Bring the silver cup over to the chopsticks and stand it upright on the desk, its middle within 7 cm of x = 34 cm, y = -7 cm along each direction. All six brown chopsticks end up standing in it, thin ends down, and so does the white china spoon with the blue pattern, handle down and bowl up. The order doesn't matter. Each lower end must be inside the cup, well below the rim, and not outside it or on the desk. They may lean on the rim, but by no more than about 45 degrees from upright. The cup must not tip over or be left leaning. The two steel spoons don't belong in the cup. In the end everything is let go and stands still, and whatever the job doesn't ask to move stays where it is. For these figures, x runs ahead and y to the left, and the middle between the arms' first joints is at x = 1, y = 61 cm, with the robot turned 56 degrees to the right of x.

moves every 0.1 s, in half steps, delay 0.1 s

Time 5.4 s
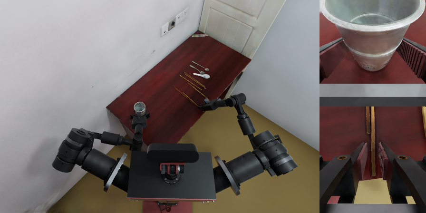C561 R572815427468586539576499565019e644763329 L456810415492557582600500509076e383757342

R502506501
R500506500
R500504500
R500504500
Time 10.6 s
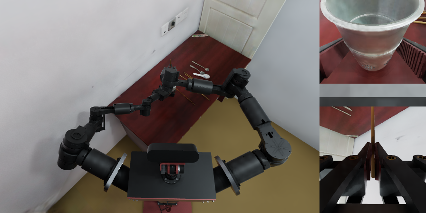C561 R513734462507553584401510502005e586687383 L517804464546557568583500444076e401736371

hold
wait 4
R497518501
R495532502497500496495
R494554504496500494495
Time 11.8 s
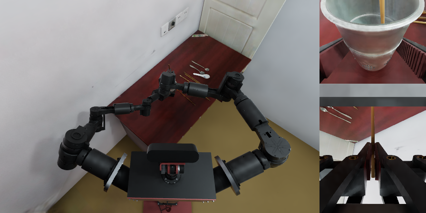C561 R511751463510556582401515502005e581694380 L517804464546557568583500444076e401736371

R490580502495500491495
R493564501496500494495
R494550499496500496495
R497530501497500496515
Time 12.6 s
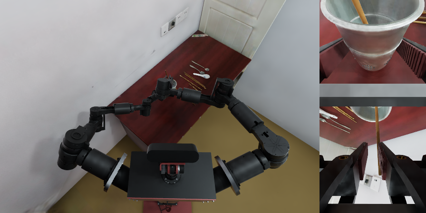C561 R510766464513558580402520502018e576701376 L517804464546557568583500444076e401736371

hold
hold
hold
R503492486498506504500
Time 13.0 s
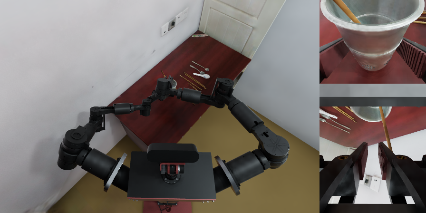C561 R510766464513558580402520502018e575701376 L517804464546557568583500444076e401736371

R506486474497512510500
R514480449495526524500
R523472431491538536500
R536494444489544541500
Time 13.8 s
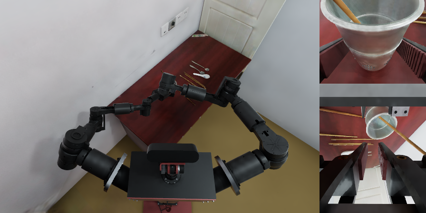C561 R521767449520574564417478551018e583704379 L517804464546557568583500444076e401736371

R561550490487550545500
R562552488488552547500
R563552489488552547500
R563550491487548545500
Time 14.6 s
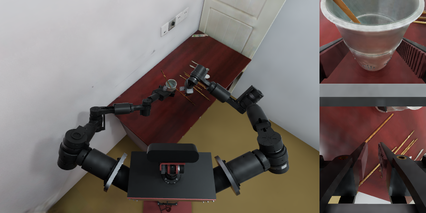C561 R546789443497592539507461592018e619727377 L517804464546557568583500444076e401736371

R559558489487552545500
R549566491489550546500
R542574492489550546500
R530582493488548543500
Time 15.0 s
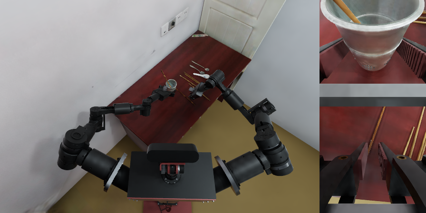C561 R554799442481591536547477585018e634739367 L517804464546557568583500444076e401736371

R521586493489544541500
R512568493492532530500
R505552494495522520500
R499526497497512510500
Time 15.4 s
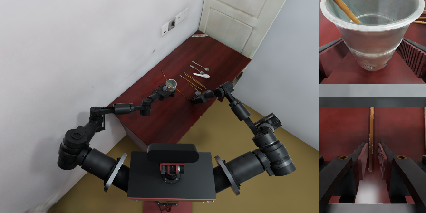C561 R558814441469587537573497569018e642751352 L517804464546557568583500444076e401736371

R502510496
hold
hold
hold
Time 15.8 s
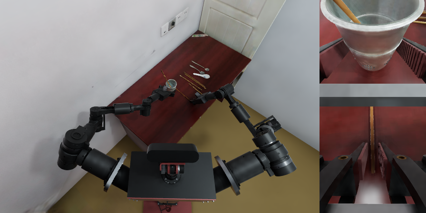C561 R558816441467587538575499566018e641752351 L517804464546557568583500444076e401736371

R492486507
R486474515
R464482538
R446496556
R453510541
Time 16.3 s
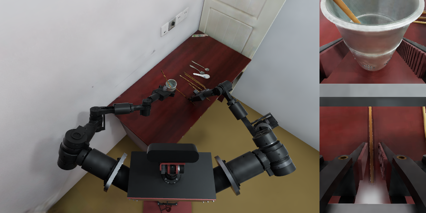C561 R552813448468587538575499566018e637751354 L517804464546557568583500444076e401736371

R473520523
R489516508
R497506501
hold
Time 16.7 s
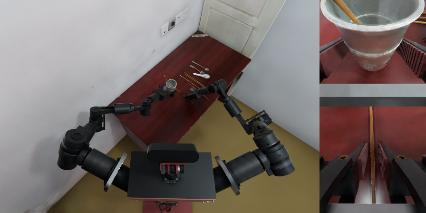C561 R549816451467587538575500566018e631751357 L517804464546557568583500444076e401736371

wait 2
R499510497499496502500
R499518497499492502500
R501516498
R501512498
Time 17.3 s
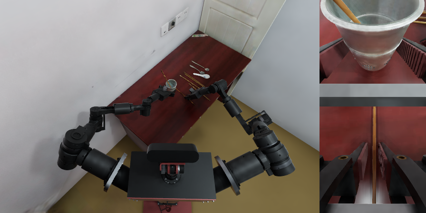C561 R547817451465586537573500569018e631751357 L517804464546557568583500444076e401736371

R500506500500500500481
R500502500500500500481
R500500500500500500490
hold
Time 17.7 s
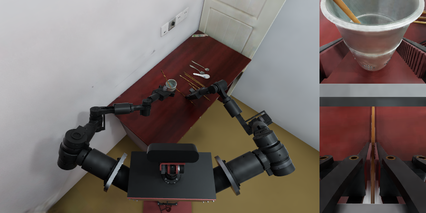C561 R548818451465586537573500569004e631751357 L517804464546557568583500444076e401736371

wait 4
R500482500501500494496
R500466500504500488496
R497428501508498475496
R494396504511496463496
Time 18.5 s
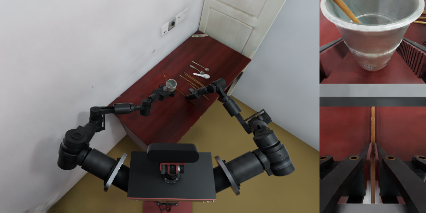C561 R549813449475589537573493568004e626746362 L517804464546557568583500444076e401736371

R485374508517492448496
R481374506518488435496
R475378510520484432496
R476386513517484433496
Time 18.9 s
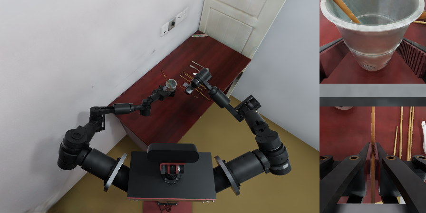C561 R547788451510587548556455570004e607732373 L517804464546557568583500444076e401736371

R473394514517480435496
R471398514517476435496
R473406514514472436496
R475414514511472436496
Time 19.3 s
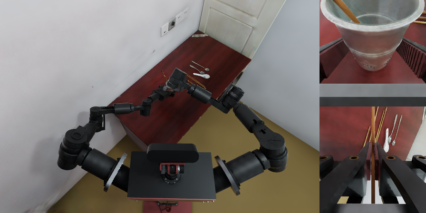C561 R543771454536572559520432571004e586717377 L517804464546557568583500444076e402736371

R475418519509468437496 L509500509
R475424519507464441496 L517500520
R480430522505460445496 L533496536
R485436522502458445496 L546496547497502501490
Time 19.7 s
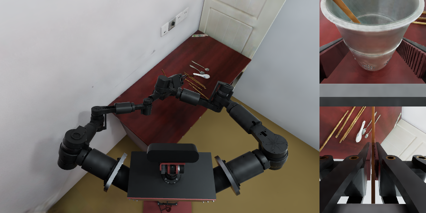C561 R539755458547550573470431566004e574708374 L519805467546557568583500444076e405735372

R485446522498456445496 L552498552
R489450526494456448496 L552498552
R490458529490452453496 L539508535
R491464531487450454496 L527512522
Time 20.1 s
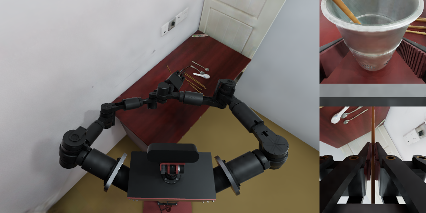C561 R535744463535535587422459547004e583702379 L529805478547558567582500443076e420731373

R489470535484450456496 L513518511
R485474539477452460496 L507518504
R480480546471456463496 L504510500
R473484551468458464496 L503504499
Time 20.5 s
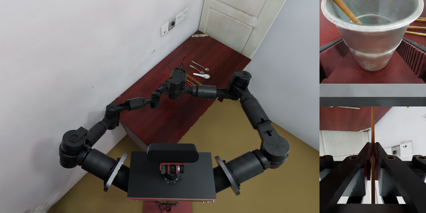C561 R531740469516541590403491522004e595694385 L531808479547558567582500443076e426731371

R477488542474472476496e517470506 L500502500
R485490531482484487496
R491496513492494494496
R498498504
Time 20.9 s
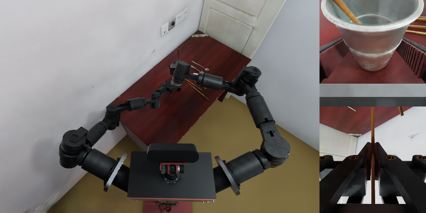C561 R527738477507553585401510502004e600687386 L531809479547558567582500443076e426732371

hold
hold
hold
R497520501498500499496
R495538502497500496496
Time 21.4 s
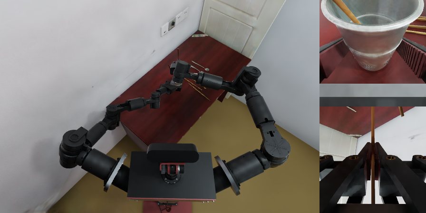C561 R527738477508553584401510502004e599688386 L531809479547558567582500443076e426732371

R494560504496500496496
R494576504496500494496
R494584504495500493496
R490586502495500493496
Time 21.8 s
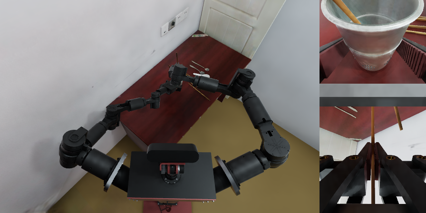C561 R526752478510555583401514502004e594694385 L531809479547558567582500443076e426732371

R492586503495500493496
R490586502495500491496
R494570504496500494496
R493556501
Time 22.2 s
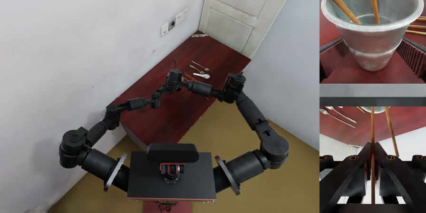C561 R524767479512557581402519502004e589700382 L531809479547558567582500443076e426732371

R497532501499500497515 L500500500500500500514
R501516498499500497515 L500500500500500500511
R499506497500500500513 L500500500500500500510
L500500500500500500507
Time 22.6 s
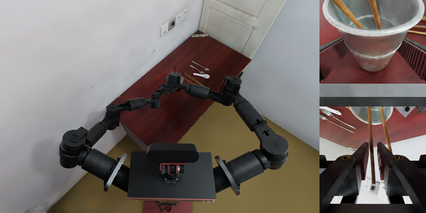C561 R524773479513558580402520502015e586703381 L531809479547558567582500443081e426732371

hold
hold
hold
hold
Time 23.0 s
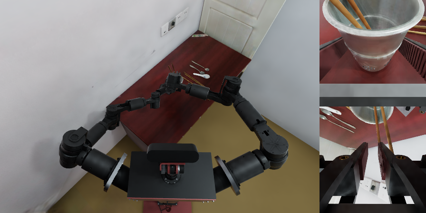C561 R524773479513558581402520502017e586703381 L531809479547558567582500443084e425732371

R502492487497506505500 L489498486
R506486474497512510500 L479496470
R516478450493524523500 L461492452
R526472433490536533500 L449490437
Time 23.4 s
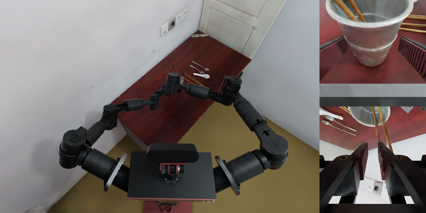C561 R525772474515560578401514508017e587703381 L529808474547558567582500442084e419733372

R547488445488544539500 L441482426
R562510459487548545500 L438476423
R575528475486550547500 L435468419
R584540483485550544500 L436464417e411520472
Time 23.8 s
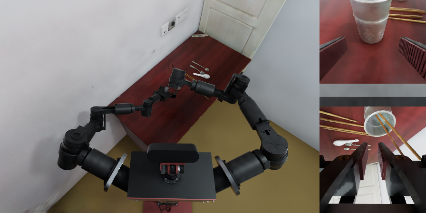C561 R535771464519572567410485541017e595703383 L518803459547558567582500442084e400736370

R582542487485550544500 L435464419e418518468
R582542487485548544500 L441466422
R580540486487548545500 L453474437
R585540486487550545500e599544489 L463480453
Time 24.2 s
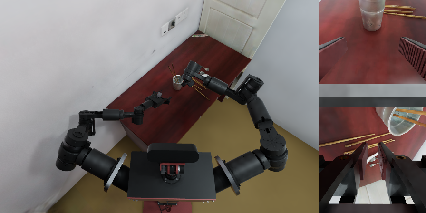C561 R551779461514584552440465572017e612708384 L506796442547558567582500442084e384739366

R584542488487550545500e601544481 L480490477
R585544486486552547500 L492498494
R585542486485550544500
R583540485485548544500
